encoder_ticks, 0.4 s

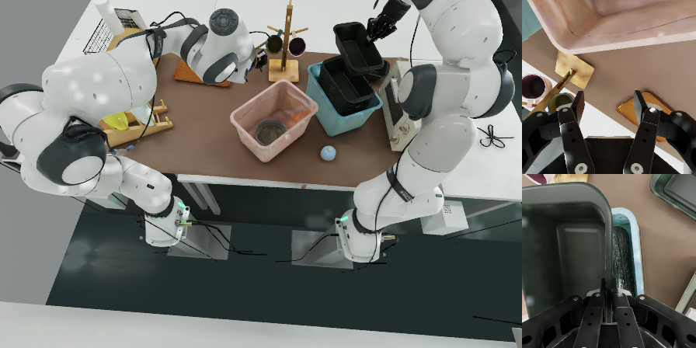R joints 2 13 -8 -82 19 90 -22, 615 -367 307, -7 32 -95, 28 -90 -32, 8. L joints -24 -22 -20 -134 8 140 102, 439 70 285, 47 -13 -87, -44 82 -36, 60. Camera -272 -10 951, 41 3 -91, 8 -100 1
2070,2200,1959,1118,2262,3073,1798,8,1769,1799,1818,528,2135,3646,3212,60

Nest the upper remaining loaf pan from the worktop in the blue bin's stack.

2082,2154,1967,1068,2220,3056,1750,0,1758,1805,1822,542,2134,3641,3221,60
